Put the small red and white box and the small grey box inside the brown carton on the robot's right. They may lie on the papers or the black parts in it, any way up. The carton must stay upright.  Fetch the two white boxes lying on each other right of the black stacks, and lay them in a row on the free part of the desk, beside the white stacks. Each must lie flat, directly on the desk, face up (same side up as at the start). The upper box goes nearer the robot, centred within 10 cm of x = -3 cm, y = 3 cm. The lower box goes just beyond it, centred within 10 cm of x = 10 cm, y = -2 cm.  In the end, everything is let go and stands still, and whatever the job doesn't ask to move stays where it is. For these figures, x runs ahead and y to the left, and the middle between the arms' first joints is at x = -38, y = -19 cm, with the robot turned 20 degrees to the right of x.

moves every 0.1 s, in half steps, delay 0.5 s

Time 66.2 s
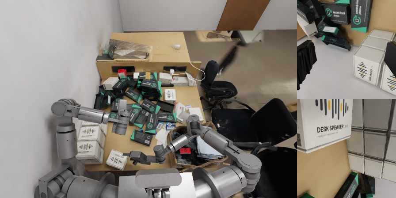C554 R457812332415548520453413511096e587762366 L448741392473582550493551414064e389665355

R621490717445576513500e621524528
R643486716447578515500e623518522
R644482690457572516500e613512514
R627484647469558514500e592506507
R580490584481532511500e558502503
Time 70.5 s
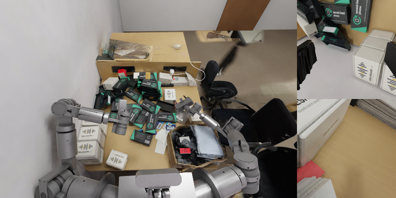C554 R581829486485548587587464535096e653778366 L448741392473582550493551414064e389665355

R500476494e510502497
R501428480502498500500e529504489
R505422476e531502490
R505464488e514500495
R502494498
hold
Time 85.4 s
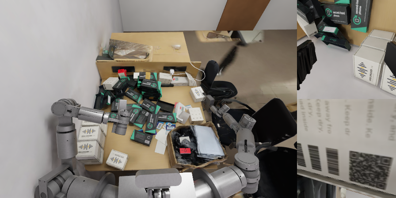C554 R648842499479534592493406534096e673766365 L448741392473582550493551414064e389665355

R500500500500500500470
R498502500500500500475
R500502500500500500475
R500502500500500498475
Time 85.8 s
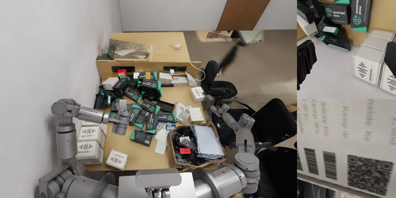C554 R648842500479534592493406534096e672766366 L448741392473582550493551414064e389665355

hold
hold
hold
hold
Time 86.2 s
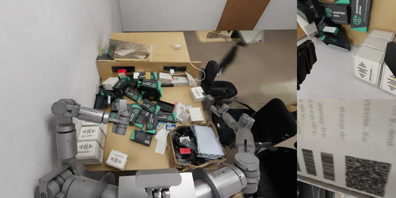C554 R647842500479534592493406533092e671766366 L448741392473582550493551414064e389665355

R500496498e504498500
R500486500e514492497
R500470502500500502490e524486493
R498454500e537480490
R498442496500500502477e547474484
R497432490500500502478e553470481
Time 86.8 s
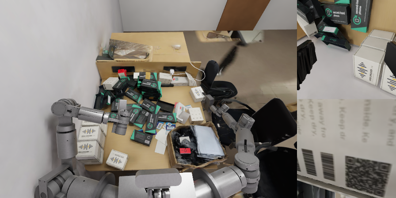C554 R647842500479534592493406533092e672766366 L448741392473582550493551414065e389665355

R497426484500500502478e555468477
R497422478e555464473
R495420472e556464471
R496422466e552464471
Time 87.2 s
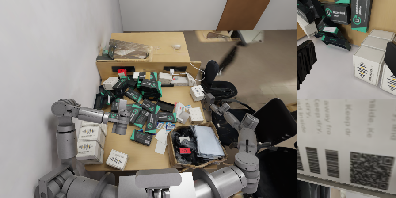C554 R647834500479535592493406534089e678762364 L448741392473582550493551414065e389665355

R496428462502500498490e548464470
R498436462e542468472
R498448464e533474476
R499462472500500498490e523480481
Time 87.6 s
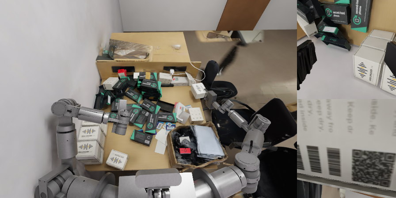C554 R645818495479535591494406534088e690755359 L448741392473582550493551414065e389665355

R499478484e513490489
R500490496e504496496
hold
hold
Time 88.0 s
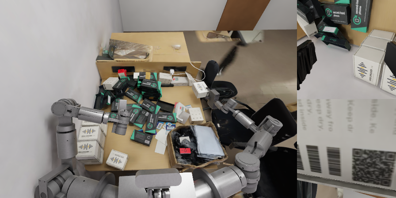C554 R644804487479534592494406534088e699748353 L448741392473582550493551414065e389665355

hold
hold
R440496491502490502490e489506509
R288480461503464510490e460514538
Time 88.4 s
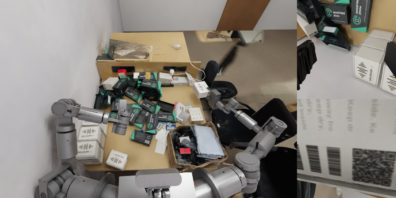C554 R644800484479535591493406534088e702746351 L448741392473582550493551414065e389665355

R132446405505438518490e422514570
R263456432503460512480e447506547
R253438391505452512480e437496553
R301452404506460508480e450496541
R291434365508454508486e437486547
R238414296510438509486e415472562
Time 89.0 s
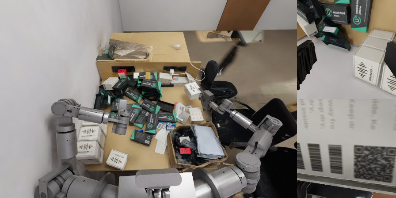C554 R610796477460531586491405531087e697747356 L448741392473582550493551414065e389665355

R324434343510454507487e436474545
R439476441504482502490e475490515
R492496492
hold
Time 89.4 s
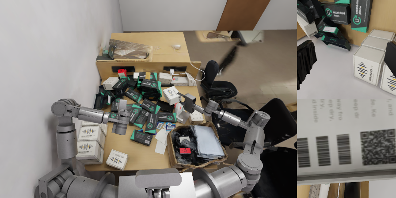C554 R560784454431524568490403524081e684747366 L448741392473582550493551414065e389665355

hold
hold
R488506497e490508503
R454524492500498496490e461520514
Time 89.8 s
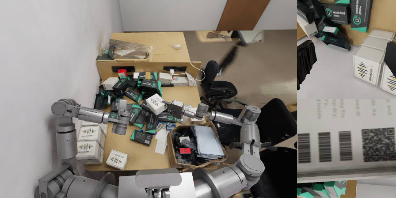C554 R530774429415519549488402516080e673744374 L448741392473582550493551414065e389665355

R413546477500494492490e423532524
R378562460500492492490e392546526
R349574440501490490490e365556521
R328578417499488490490e343562508
R321574395499486490490e334564491
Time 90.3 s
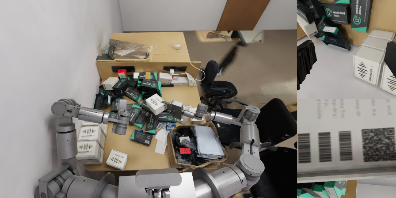C554 R527776429415519549487402516080e669745375 L448741392473582550493551414065e389665355

R324568377499486490490e333562473
R335556365498488492490e340554458
R353540364498488492490e356544448
R380526376498490494490e381532446
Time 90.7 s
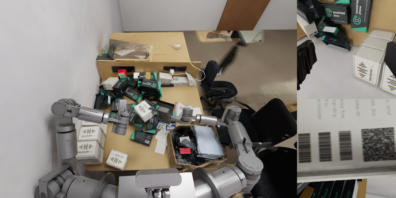C554 R499790419414526544478403514080e645755379 L448741392473582550493551414065e389665355

R413514401498494496490e412520455
R449506439e449510471
R481500477e483504489
R496500496
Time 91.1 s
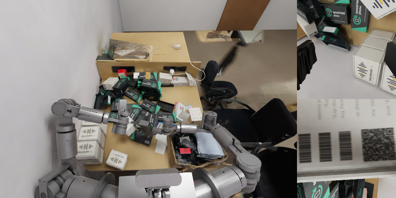C554 R463805393413533536469406512080e611767373 L448741392473582550493551414065e389665355

hold
hold
hold
R494518502e496504496
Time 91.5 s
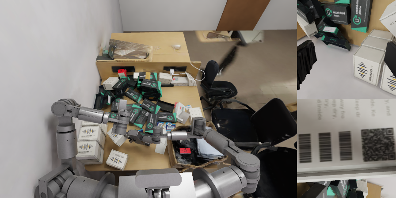C554 R447808376412536532466407512080e594772365 L448741392473582550493551414065e389665355

R484560509e485522477
R482590509500498500490e480534465
R488576501e483528471
R496532498e493512486
R498506498
hold
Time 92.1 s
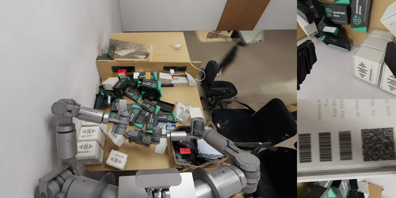C554 R446811377412535532467407512080e593773363 L448741392473582550493551414065e389665355

hold
hold
hold
R500506500
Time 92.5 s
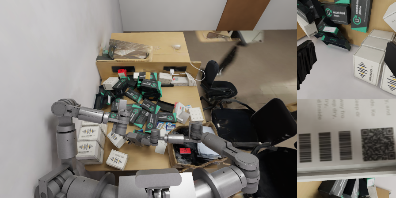C554 R444823377412536532466407512080e590778359 L448741392473582550493551414065e389665355

R500514500
R500510500498500500517
R500502500498500500517
hold
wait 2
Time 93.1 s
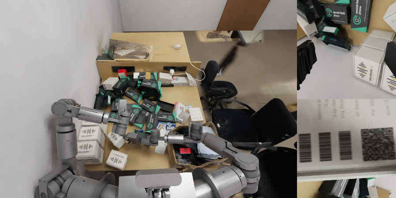C554 R443824377412535532466407512080e590778358 L448741392473582550493551414065e389665355

hold
R506510496500500496500
R510522495498500492500
R506514496
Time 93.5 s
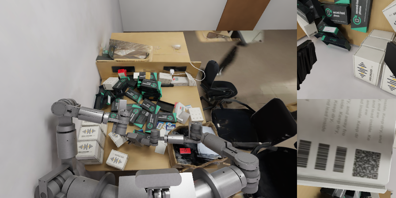C554 R443825377412536531466407512096e590778358 L448741392473582550493551414065e389665355

R508512494498500496500
R512522493498500492500
R508516496
R508512496498500496500
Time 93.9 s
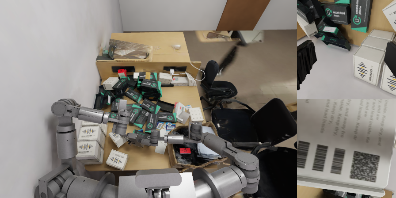C554 R444827377413538531464407513096e590778358 L448741392473582550493551414065e389665355

R512520493496500494500
R508514496
R510516497498500494500
R514522495498500492500
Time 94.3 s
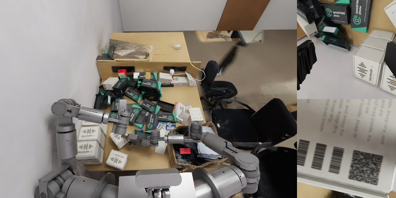C554 R446830376415542531460409514096e590777359 L448741392473582550493551414065e389665355

R508512496
R514504495
R522502491
R522502493
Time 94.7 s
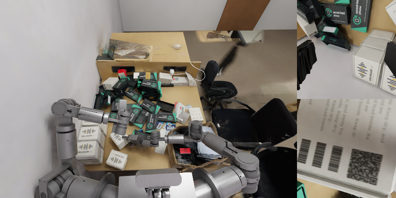C554 R448834374416546530457411516096e590776360 L448741392473582550493551414065e389665355

R522500493
R524500493
R522502493
R518494495
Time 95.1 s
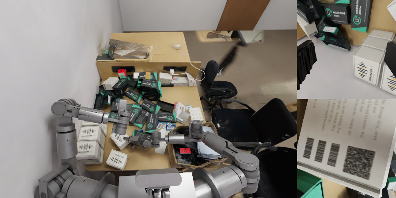C554 R451836373417548530455412516096e592777361 L448741392473582550493551414065e389665355

R518484495
R518480495
R514484497
R508482500
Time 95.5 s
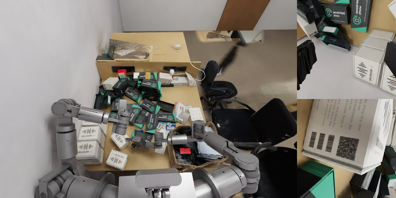C554 R456836371417548530455412516096e597778362 L448741392473582550493551414065e389665355

R502476500
R502472500
R502472500
R502474502
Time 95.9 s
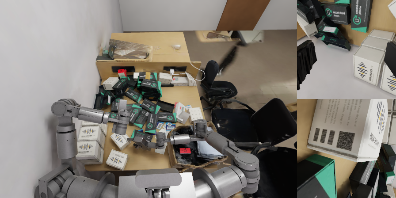C554 R460833370417548530455412516096e601778363 L448741392473582550493551414065e389665355

R502474502
R500478500
R500476500
R502472500
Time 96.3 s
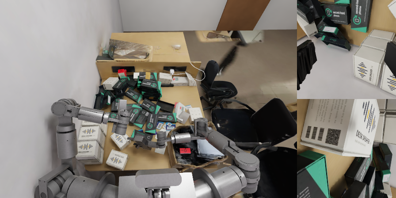C554 R461827370417548530455412516096e602776365 L448741392473582550493551414065e389665355

R502472500
R502474502
R502474502
R502472500
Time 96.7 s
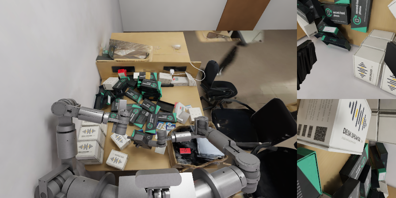C554 R461822370418548530455412516096e602773367 L448741392473582550493551414065e389665355

R500476500
R500488502
hold
hold
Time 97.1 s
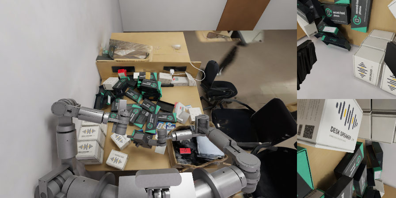C554 R461816369417548530455412516096e602770369 L448741392473582550493551414065e389665355

hold
hold
hold
hold
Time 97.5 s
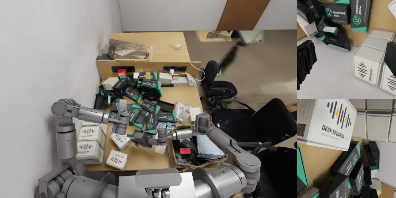C554 R461812370417548530455412516096e602768371 L448741392473582550493551414065e389665355

hold
hold
hold
hold
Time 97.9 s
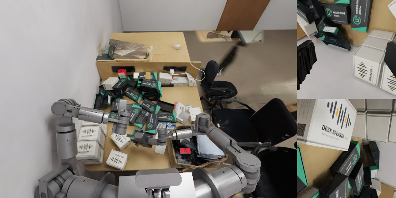C554 R461812370417548530455412516096e602768371 L448741392473582550493551414065e389665355

hold
hold
hold
hold
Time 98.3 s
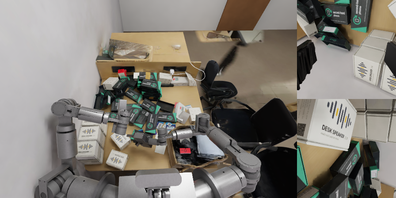C554 R462812370417548530455412516096e602768371 L448741392473582550493551414065e389665355

done
